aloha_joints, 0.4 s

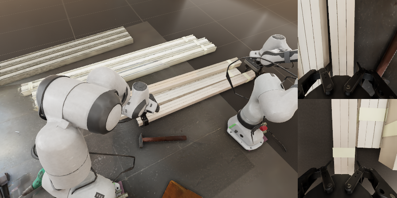R joints 59 -45 -115 -135 -67 136 -97, 302 -824 25, 0 -1 -100, 100 0 0, 85. L joints -44 17 -4 -143 4 160 37, 304 96 22, 0 0 -100, -100 1 0, 87. Camera -158 260 979, 51 -23 -83, -42 -91 0
[-0.776, 0.293, -0.074, -2.502, 0.075, 2.792, 0.646, 0.98, 1.024, -0.779, -2.013, -2.360, -1.164, 2.367, -1.699, 0.96]

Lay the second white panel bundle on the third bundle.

[-0.775, 0.289, -0.075, -2.507, 0.076, 2.794, 0.645, 0.31, 1.024, -0.779, -2.013, -2.360, -1.164, 2.370, -1.699, 0.28]
